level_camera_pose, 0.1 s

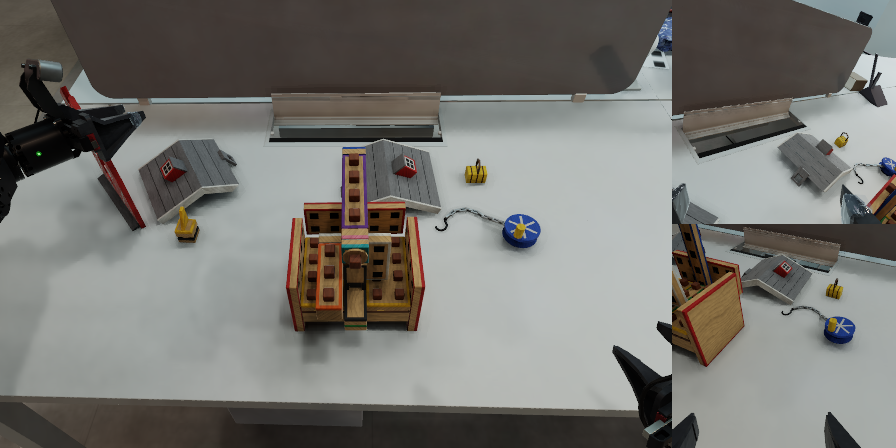R 306 486 235, -42 31 85, 90 1 44, 60. L -309 418 557, 72 10 68, 67 -33 -66, 74. Camera 701, -3 77 64, 100 3 0
R576621309458531585590501544060 L423604389572510568567467434074

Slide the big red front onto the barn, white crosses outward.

L418606388575507565564474428074
